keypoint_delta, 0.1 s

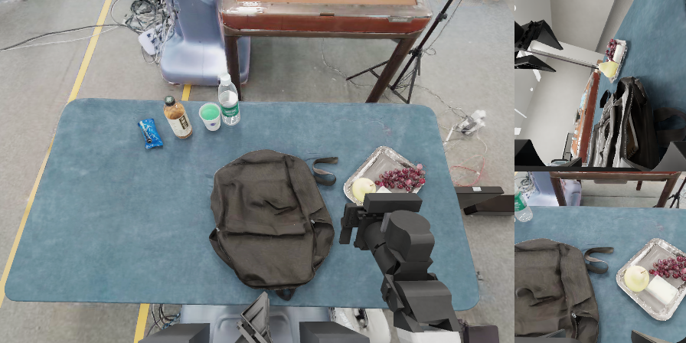R 241 639 138, 0 64 77, 100 0 1, 73. L 20 753 -30, 70 12 71, 12 95 -28, 43. Camera 878, 0 92 38, 100 0 0

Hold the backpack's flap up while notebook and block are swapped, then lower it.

R500500500 L507514502502503495513510489
